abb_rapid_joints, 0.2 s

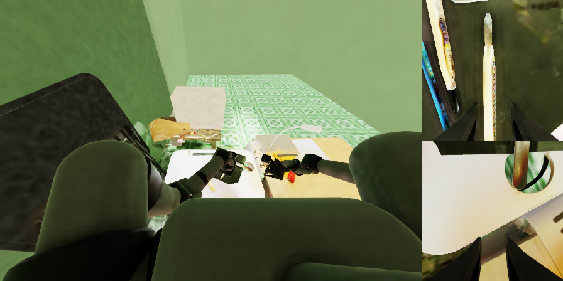R joints -16 74 -47 -109 20 20 -29, 400 -264 102, 20 38 -90, 88 -47 0, 23. L joints -5 0 -39 -81 9 68 5, 450 -41 32, 21 -15 -97, -61 -79 0, 31. Torso joints 252. Base. Camera 64 58 726, 69 0 -72, 0 -100 0
T_ROB_R: MoveAbsJ [-15.6,73.9,-46.8,-108.7,20.3,20.2,-29.2], vmax, fine, tool0;
T_ROB_R: g_MoveTo 22.8;
T_ROB_L: MoveAbsJ [-5.1,0.4,-39.4,-80.7,9.0,68.2,4.9], vmax, fine, tool0;
T_ROB_L: g_MoveTo 30.6;
Set_torso [252.1];
Set_base [0.0,0.0,0.0];

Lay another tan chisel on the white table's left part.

T_ROB_R: g_MoveTo 24.2;
T_ROB_L: MoveAbsJ [-5.1,0.2,-39.4,-79.4,8.6,67.4,4.5], vmax, fine, tool0;
